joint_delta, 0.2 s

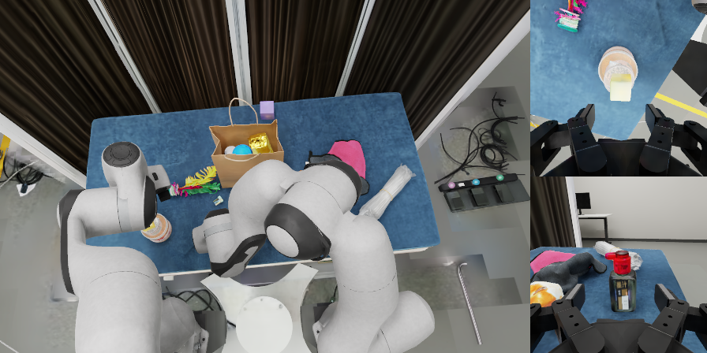R joints 19 40 32 -129 -60 75 134, 324 -142 89, 20 -96 -17, -98 -20 -3, 78. L joints 32 -32 -30 -159 -2 127 30, 331 317 221, -10 22 -97, -92 -40 0, 58. Camera 54 -29 1165, 36 -1 -93, -6 -100 -1

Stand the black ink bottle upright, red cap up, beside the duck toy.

R494479509492519498479500 L500500500500500500500499
